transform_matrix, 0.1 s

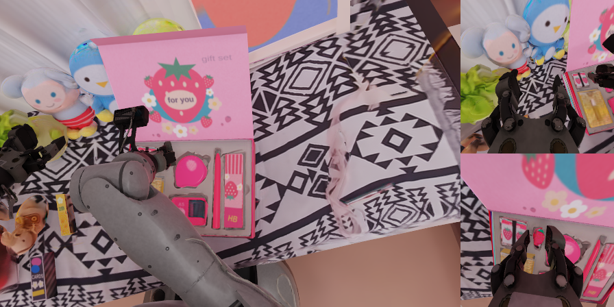R 376 79 69, 42 7 -90, 18 -98 0, 31. L 381 299 188, 79 -16 -59, -21 -98 0, 65. Camera 246 -201 705, 20 17 -96, 5 -99 -16
right matrix: 0.889 0.180 0.422 0.376 0.165 -0.984 0.073 0.079 0.428 0.004 -0.904 0.069; gripper: 0.031
left matrix: 0.573 -0.205 0.793 0.381 -0.123 -0.979 -0.164 0.299 0.810 -0.003 -0.586 0.188; gripper: 0.065

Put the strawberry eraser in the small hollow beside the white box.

right matrix: 0.887 0.180 0.424 0.376 0.165 -0.984 0.073 0.079 0.430 0.005 -0.903 0.069; gripper: 0.038
left matrix: 0.573 -0.205 0.794 0.381 -0.123 -0.979 -0.164 0.299 0.810 -0.004 -0.586 0.188; gripper: 0.066
